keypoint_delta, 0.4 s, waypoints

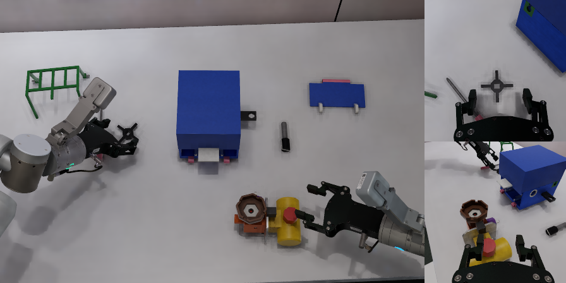R 170 925 344, -83 34 43, 46 1 89, 46. L -189 990 514, 44 69 58, 80 0 -61, 68. Camera 1039, 0 89 45, 100 0 0

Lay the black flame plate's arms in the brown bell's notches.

R500500500502499503497499495 L499503504503500497495500503
